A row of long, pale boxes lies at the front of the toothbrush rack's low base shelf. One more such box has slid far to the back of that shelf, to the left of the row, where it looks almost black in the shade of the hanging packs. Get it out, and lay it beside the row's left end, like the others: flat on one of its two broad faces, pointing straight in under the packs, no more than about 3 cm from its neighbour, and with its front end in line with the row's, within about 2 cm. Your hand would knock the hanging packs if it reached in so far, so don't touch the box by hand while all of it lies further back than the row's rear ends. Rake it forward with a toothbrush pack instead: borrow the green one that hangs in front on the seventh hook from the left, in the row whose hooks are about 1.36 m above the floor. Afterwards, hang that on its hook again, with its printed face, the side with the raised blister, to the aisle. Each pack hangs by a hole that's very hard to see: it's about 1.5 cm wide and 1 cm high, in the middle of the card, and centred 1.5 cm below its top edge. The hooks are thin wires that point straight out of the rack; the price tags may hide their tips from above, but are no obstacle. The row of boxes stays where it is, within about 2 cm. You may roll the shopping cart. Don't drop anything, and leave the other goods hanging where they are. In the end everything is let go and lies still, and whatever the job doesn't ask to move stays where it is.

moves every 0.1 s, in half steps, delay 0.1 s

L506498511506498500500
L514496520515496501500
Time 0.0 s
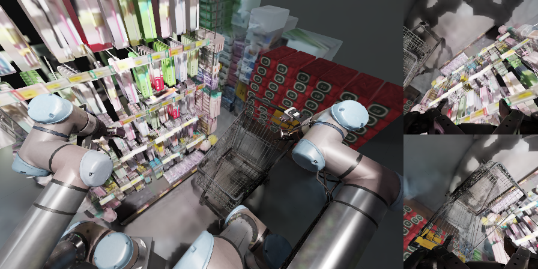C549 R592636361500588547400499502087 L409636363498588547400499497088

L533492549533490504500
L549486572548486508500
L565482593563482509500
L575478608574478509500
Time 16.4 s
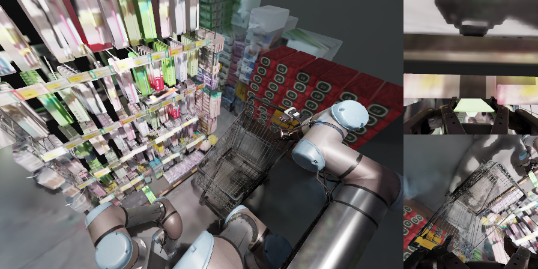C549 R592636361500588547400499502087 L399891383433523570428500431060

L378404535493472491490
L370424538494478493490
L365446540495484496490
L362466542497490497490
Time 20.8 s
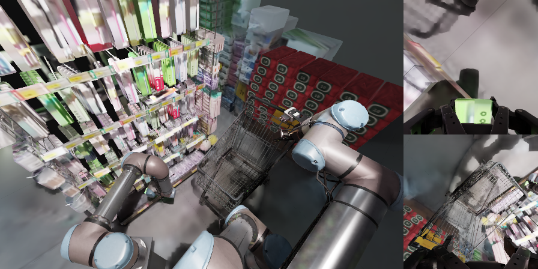C549 R592636361500588547400499502087 L423878403506600499488500401060

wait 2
L507496492502504505490
L516492480503508510490
L539480453506518524490
L562470427508528535490
L576458407514538548490
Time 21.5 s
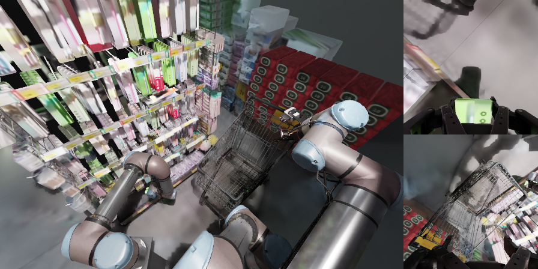C549 R592636361500588547400499502087 L426877400500600501484501401060

L586448393517546556490
L567438403523548562490
L547428417527550564490
L514418441533548566490
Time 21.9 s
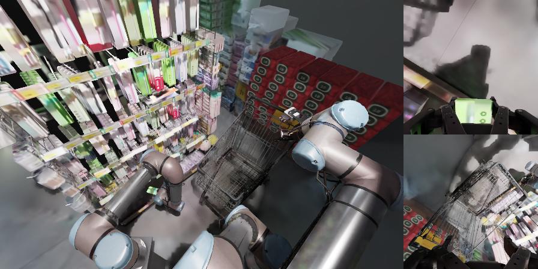C549 R592636361500588547400499502087 L435871388477597510465502406060

L490410460537546566490
L465404478542546565490
L450400490544546564490
L438400495544544564490
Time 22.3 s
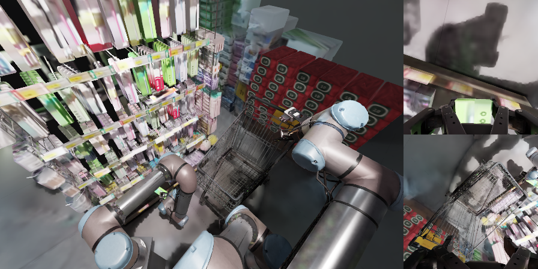C549 R592636361500588547400499502087 L433860383456584531447504415060

L434400500544544564490
L437406502542540559490
L442414501538538553490
L454432502529530541490
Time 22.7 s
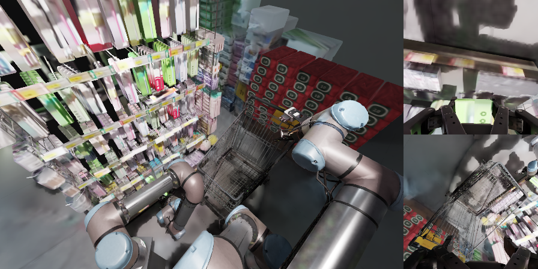C549 R592636361500588547400499502087 L426849384445564554432503427060

L464448499522522532490
L475466499513514522490
L484480498508508514490
L491490496503504508490
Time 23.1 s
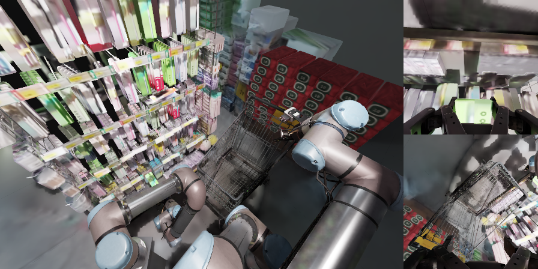C549 R592636361500588547400499502087 L422843384443552564426501433060

L494496498
L495500496
L497500497
L497502497
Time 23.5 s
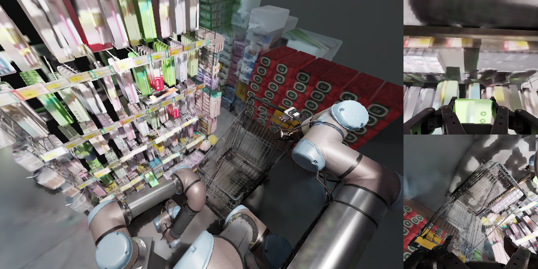C549 R592636361500588547400499502087 L422842384443551564425500434060

hold
hold
hold
hold
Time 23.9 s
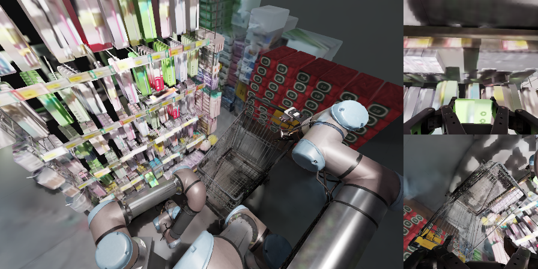C549 R592636361500588547400499502087 L421842384443550565425500434060

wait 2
L500516496495500496490
L495534490490500492490
L488582474476500478490
L481624461465500468490
L476668446452500456490
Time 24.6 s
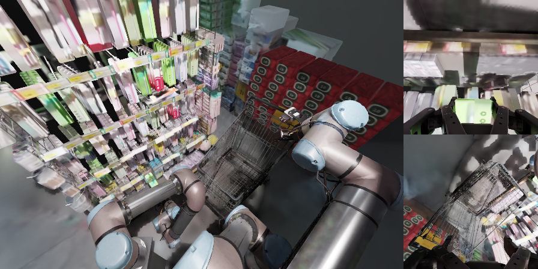C549 R592636361500588547400499502087 L420848382445557561425499434060

L471698435445500449490
L471704435441500447490
L470702437441500447490
L465676463449502453490
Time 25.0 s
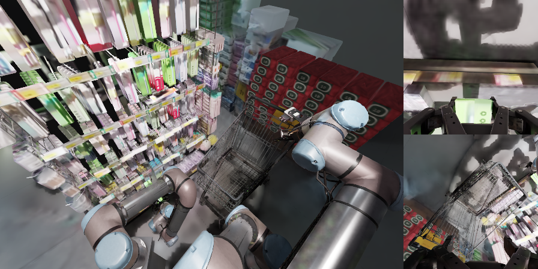C549 R592636361500588547400499502087 L416872374459580544426499433060

L457652490457502460490
L447620521467502468490
L440596546475500476490
L447570548483500483490
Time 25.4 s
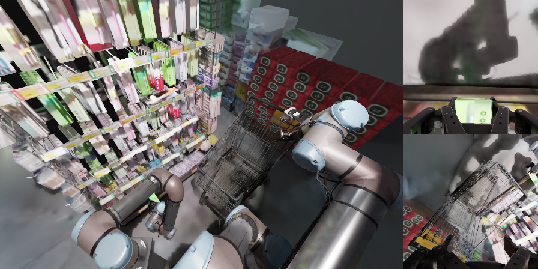C549 R592636361500588547400499502087 L411890373473592529425499434060

L455552545489500489490
L468538535494500493490
L476532525
L485522516
